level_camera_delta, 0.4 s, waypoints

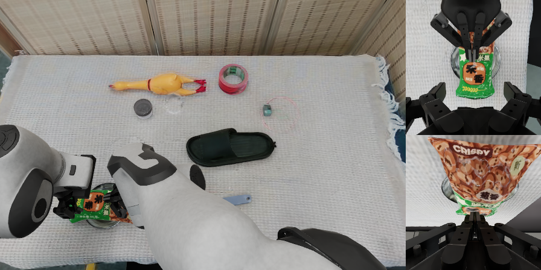R -266 815 178, -78 62 1, -1 0 -100, 1. L -313 733 175, 3 100 0, -2 0 -100, 85. Camera 893, 0 91 42, 100 0 0

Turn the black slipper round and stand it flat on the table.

R553463518499499488499 L494491495500499503501
